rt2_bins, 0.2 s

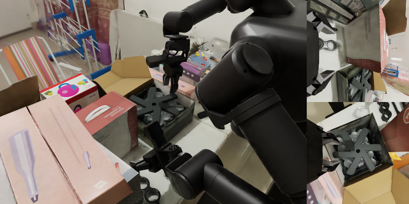R 381 -119 178, 8 9 -99, 89 -46 3, 57. L 250 224 131, 79 -13 -60, -17 -99 -1, 107. Camera -123 629 830, 48 -60 -64, -78 -62 0

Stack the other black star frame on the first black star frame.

0 134 132 127 127 128 128 116 128 128 128 128 128 128 0
